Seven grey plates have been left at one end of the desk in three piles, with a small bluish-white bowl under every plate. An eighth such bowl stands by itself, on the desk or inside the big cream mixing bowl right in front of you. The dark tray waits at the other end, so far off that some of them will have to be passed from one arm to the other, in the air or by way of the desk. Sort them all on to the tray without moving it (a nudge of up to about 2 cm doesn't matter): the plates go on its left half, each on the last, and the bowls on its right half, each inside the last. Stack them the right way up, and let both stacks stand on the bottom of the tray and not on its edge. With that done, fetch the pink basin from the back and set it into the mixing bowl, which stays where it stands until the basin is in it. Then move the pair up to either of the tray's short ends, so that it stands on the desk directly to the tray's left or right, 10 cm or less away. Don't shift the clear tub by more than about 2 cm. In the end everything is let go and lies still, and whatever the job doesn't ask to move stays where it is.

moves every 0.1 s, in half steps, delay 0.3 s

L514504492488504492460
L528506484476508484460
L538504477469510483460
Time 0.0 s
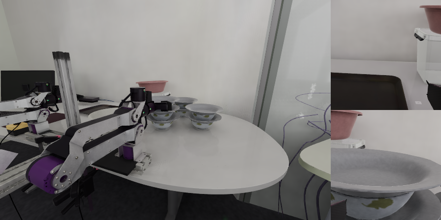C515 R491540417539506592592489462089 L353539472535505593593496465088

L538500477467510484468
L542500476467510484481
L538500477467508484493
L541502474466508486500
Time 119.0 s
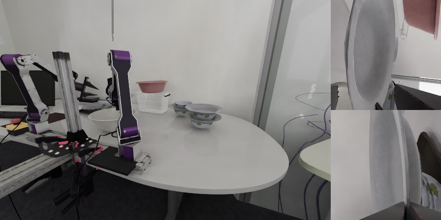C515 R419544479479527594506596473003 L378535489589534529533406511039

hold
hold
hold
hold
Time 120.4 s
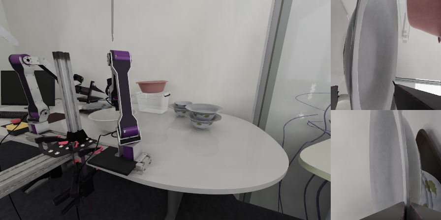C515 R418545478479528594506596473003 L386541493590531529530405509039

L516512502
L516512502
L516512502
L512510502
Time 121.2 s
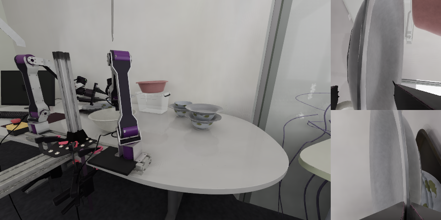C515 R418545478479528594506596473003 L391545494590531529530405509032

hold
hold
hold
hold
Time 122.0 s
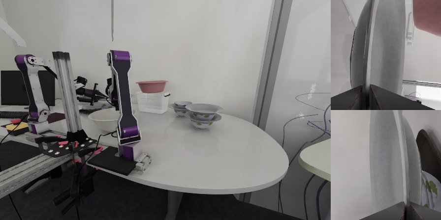C515 R418545479479527594505596473003 L391545494590531530530405509003

R499500498499498498527
R502502499500500500519
R504506498 L495492504
R504508498 L495492504
R504508498 L497492503
R502506499 L497494503
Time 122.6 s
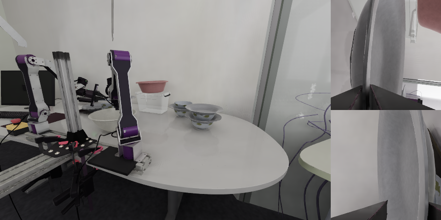C515 R417544479478526594506596474029 L392547493590532529530405511003

R502504499 L499496503
hold
R508498473
R514492446
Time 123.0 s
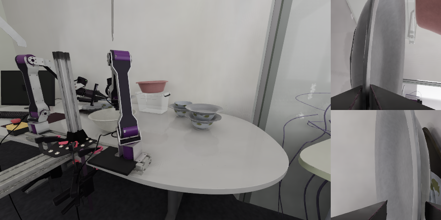C515 R418544478478527594506596474029 L392546494590532529530405510003

R524486438498502501500 L475506517499488498498
R534482442497504499500 L451510534500474500498
R553488467493510499500 L435510542500466500498
R569492488491514499500 L435508542500466500498
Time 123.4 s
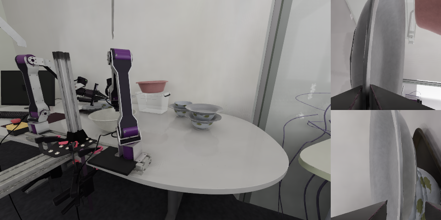C515 R419544472478528593507596473029 L391546494590531530530405510003

R578494506489518500500 L437504542502466499498
R579496512488516498500 L435502542502466499498
R576494516488516498506 L435500541502466499498
R575490518489516500506 L435500542504464498498
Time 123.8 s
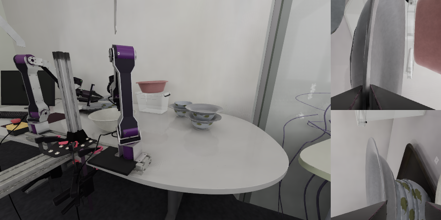C515 R427543467482532593506595468029 L382547501584531545527405516003

R574492521489516500500 L435500542504464498498
R577492522489516500500 L436500540502466499498
R575494523489516500500 L436504540500466500498
R575496523487516501500 L435504542502466499498
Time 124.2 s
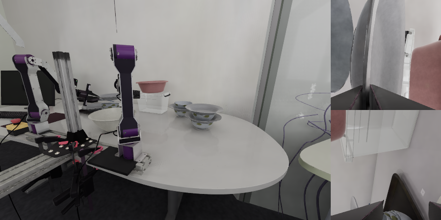C515 R443544469493543590503591458034 L368547511569530566521405521003

R575500523487516501500 L436506544503468501498
R575500523487516501500 L436508544501468502498
R573502524487516501500 L436510544500466500498
R573502524487516501500 L436510544500466500498
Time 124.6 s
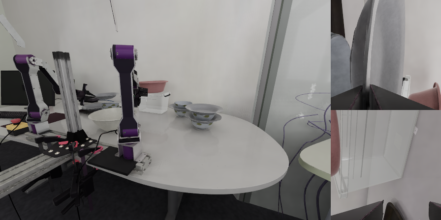C515 R457543473502550587498587450034 L356548518552529580516404525003

R575502523487516501500 L437518542496466502498
R575502525486514502500 L439524541494466502498
R575502525486514502500 L448538535494470502498
R575502525488516503500 L454550530493474503498
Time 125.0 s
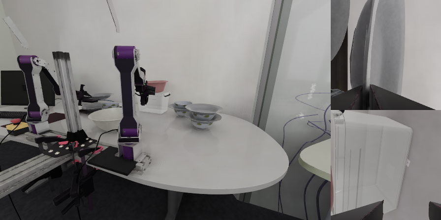C515 R471544477510557581492582443034 L343550526533531589510405529003

R574502525488516503500 L467566520492482501498
R573504524486516504500 L478572514494486500498
R574504525486514504500 L488578507498492501498
R574504525487514505500 L496584500
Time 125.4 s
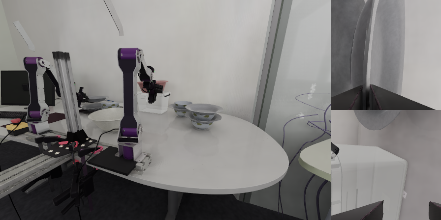C515 R484544481517564575486576437034 L334557532515536592506407535003

R575504525489516505500 L498560496496498500516
R575506525489516505500 L498534494496498500516
R574508525487516505500 L499506498500498500511
R574508525487516505500 L499504498
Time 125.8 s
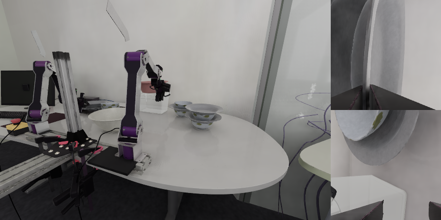C515 R498545485522571567478570432034 L332569534511536592505407536005

R547506519493510503500 L499506498
R542506517494508502500 L499506498
R543508514493508503500 L499506498
R548508517493510505500 L499506498
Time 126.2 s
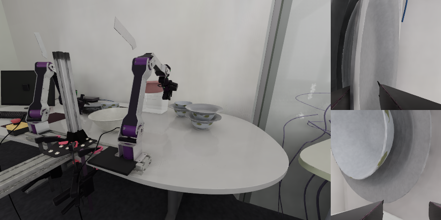C515 R510546489526577559469564429034 L332571534511537592505407536017

R532508510495508504500
R522508510496506502500
R519508509
R522508510498504501500
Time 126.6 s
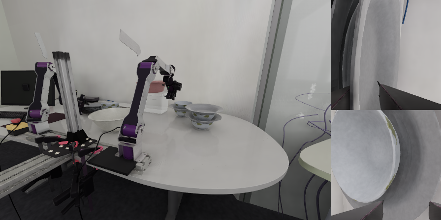C515 R517546491527580554465560428034 L331571534511537592504407537017

R522510506496504502500
R519510505
R518508506496504502500
R518508506496504502500
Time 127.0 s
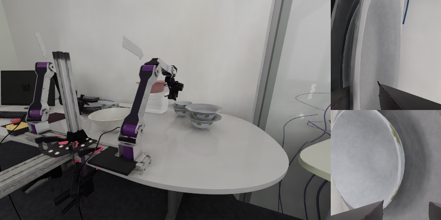C515 R521548494527581552463559428034 L331572534510537592504407537017

R518506506
R512506502
R506504500
hold
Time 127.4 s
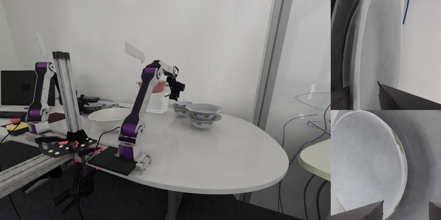C515 R523549495527582551462557428034 L331572534510537592504407537017

hold
hold
R504502498
hold
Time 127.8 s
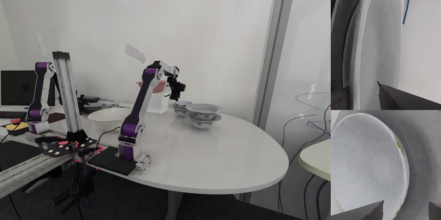C515 R524549495527582550461557428034 L331572534510537592504407537017

hold
hold
hold
hold
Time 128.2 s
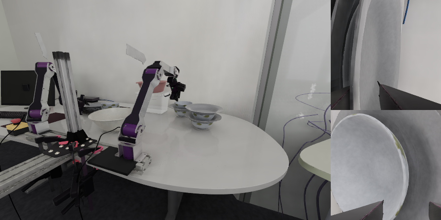C515 R524549495527582550461557428034 L331572534510537592504407537017

R505514507
R511528515
R514540518
R514542522
R515540524
R513540527
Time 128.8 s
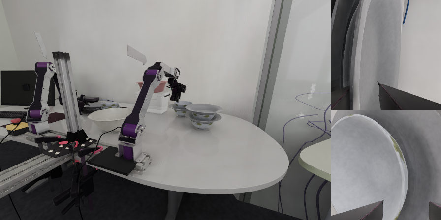C515 R525551496527582550461557428034 L331572534510537592504407537017

R513536525
R511532521
R507522517503500501487
R505514513503500501487
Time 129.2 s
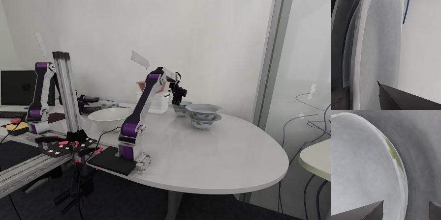C515 R528560500528583549460556428034 L331572534510537592504407537017

R502506510502500499470
R500500506502500499477
R500498504502500499491
R500496504502500499495
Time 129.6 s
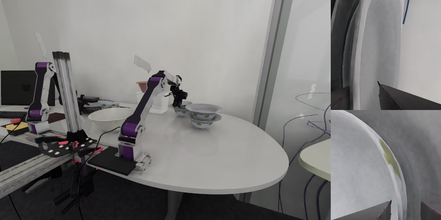C515 R529564502527583549460556427023 L331572534510537592504407537017

R500494504502500499495
R500494504502500499495
R497484499
R496474495
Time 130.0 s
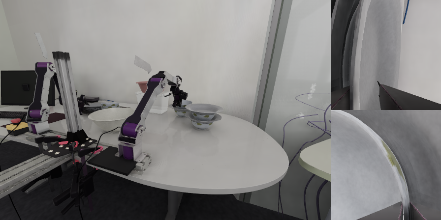C515 R529565503527583549460556427005 L331572534510537592504407537017

R493456488
R492436486
R493418488506500498495
R494410490507500497495
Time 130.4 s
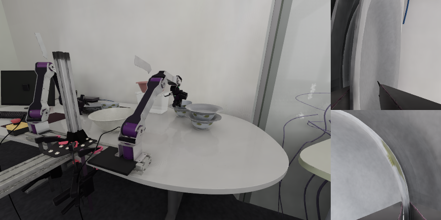C515 R529565501527584547459554427005 L331572534510537592504407537017

R497432497509500496495
R499458503507500497495
R500478504
R500484504
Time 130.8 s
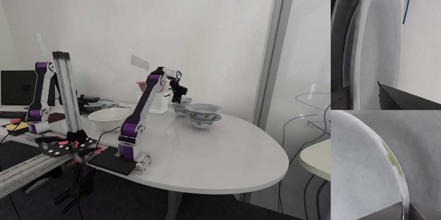C515 R528557498526585546459553426005 L331572534510537592504407537017

R500484504
R500484504
R500486504
R500486504
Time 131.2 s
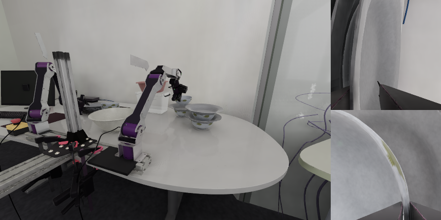C515 R528553498527584547459554427005 L331572534510537592504407537017

R500490504
R499494503
hold
hold
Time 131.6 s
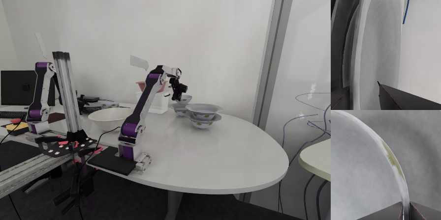C515 R528552498527583548459555427005 L331572534510537592504407537017

hold
hold
hold
hold
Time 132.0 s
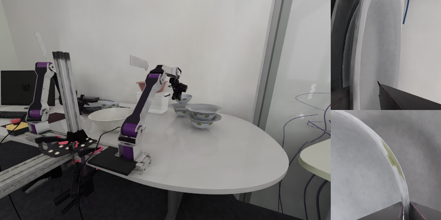C515 R528551498527583549460556428005 L331572534510537592504407537017

hold
R484480487504488498495 L497496471
R469462472506478498495 L494492444
R454450458508472499495 L497478432498504501500
R453446455509470496495 L501466435498506501500
R449456452507466497495 L519462447494514500500
R448462453506466500495 L536464452490524502500
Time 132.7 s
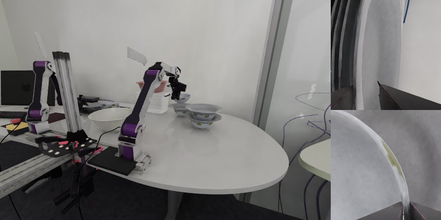C515 R525550496524582551465557425005 L331571529511537592504407537017

R446468453506466500495 L548462460491530504518
R446468453508466499495 L554460464491532504518
R443472457506464500495 L560462468491534504510
R442474461503462501495 L560460473491534504500
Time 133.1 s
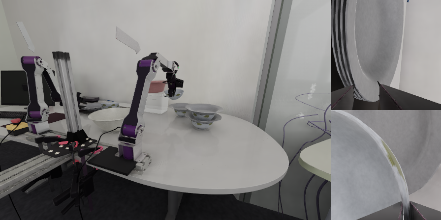C515 R513541488510579561487562422005 L336565517522542588510409541021

R439484469501462502495 L561462474491534504500
R437492474496462502495 L563464474492534506500
R432504483494462500495 L563464475490534508500
R429508491492460501495 L565466475490536506500
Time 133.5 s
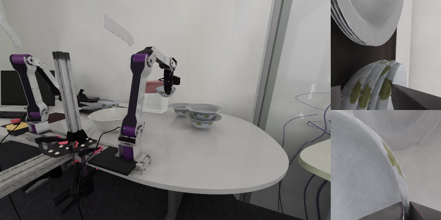C515 R503536481496576564505565424005 L346561511538549579521413545035

R431510496491460499495 L565464475492536506500
R433514500491460499495 L563466475490534508500
R430518499491460499495 L561464474490534508500
R429520497489460500495 L562460476492534508500
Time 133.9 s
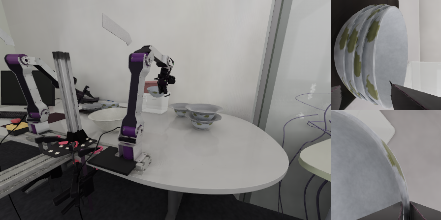C515 R489535478478578558528562427005 L360554505554557562537418544035

R431520496488460498495 L562460476493534509500
R432520498490462496495 L563462474493534509500
R432520498490462496495 L563464474493532509500
R433520496490460496495 L561466474493532509500
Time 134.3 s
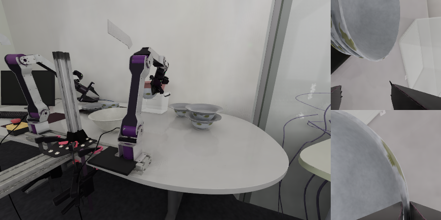C515 R476537477466582546549557435005 L372547500562564546552423538035

R435518495490460496495 L562466476493532509500
R434518493490460496495 L562466476493532509500
R433514489491460495495 L561466474494532511500
R434510487492462497495 L561466474494532511500
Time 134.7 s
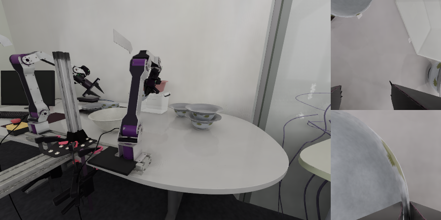C515 R464540477460586532568551448005 L383540495565570529564428528035

R459508489493478499495 L562468476497532512500
R482506494494492500495 L562470476497532512500
R498506496 L539484486497520508500
R500506496 L534488488499516507500
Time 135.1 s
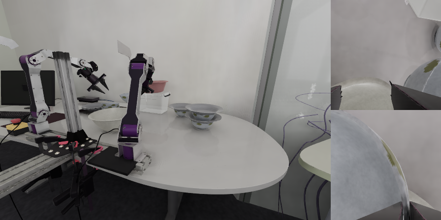C515 R452541475457588519581547466005 L395533490565575513574434514035

R502508495 L532488484498518510500
R502508495 L538486482499520507500
R500506496 L524492490498512505500
L518498492498510505500
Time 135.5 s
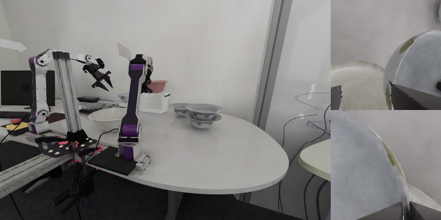C515 R451541475457588518582547467005 L403529487562579503579438504035

L517500493498510505500
L518502492498510505500
L514504492498508505500
L514502492498506505500
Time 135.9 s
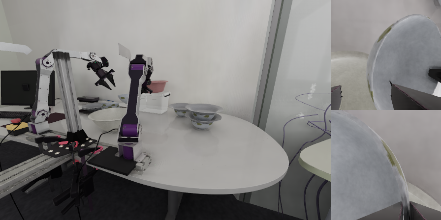C515 R451542475457589517582546467005 L407527485560580498580440497035

L511502491498506505500
L514502492500508504500
L510502494499506503500
L504502494
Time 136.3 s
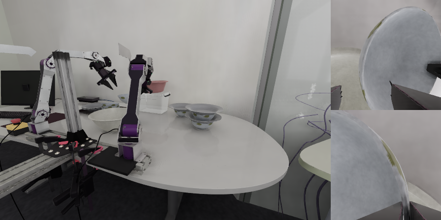C515 R451542475456588517582547467005 L411527484557582495581442493035

L498504496
L498502494
L498502494
L496502495
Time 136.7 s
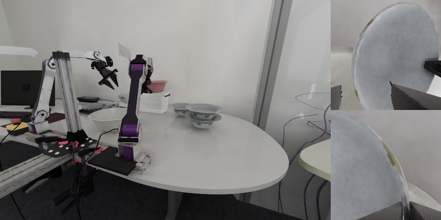C515 R451542475456588516582547467005 L413527484557582494582443490035

L497502499
hold
hold
hold
hold
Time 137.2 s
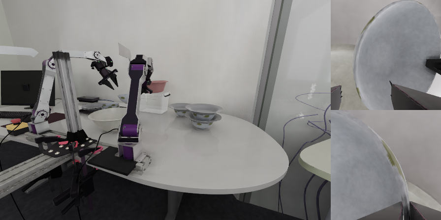C515 R451542475456588516582547467005 L413527483556582493582443490035

L509520496501500508500
L517540493503500516500
L524550490499502513500
L525546492499502507500
L517538495
L510522498
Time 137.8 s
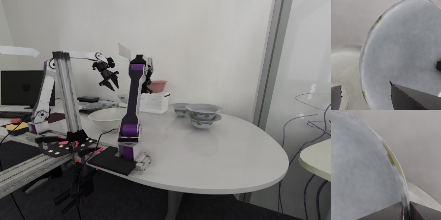C515 R451542475456588516582547467005 L414531482551586494585449489035

L508518499
L509518501
L510518498
L510518498
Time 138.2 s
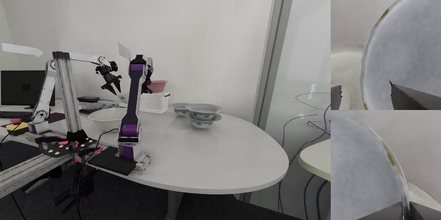C515 R451542475456588516582547467005 L417536481549587493586451489035

L508516499
L508518499
L509516501
L506510500501498502465
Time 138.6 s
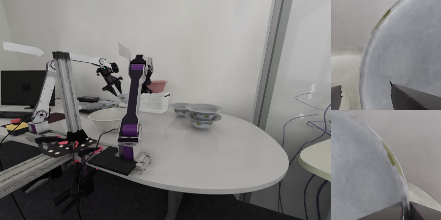C515 R451542475456588516582547467005 L419539481549587493586450489035

L503506501501498502465
L503502501500500500479
L504500500
hold
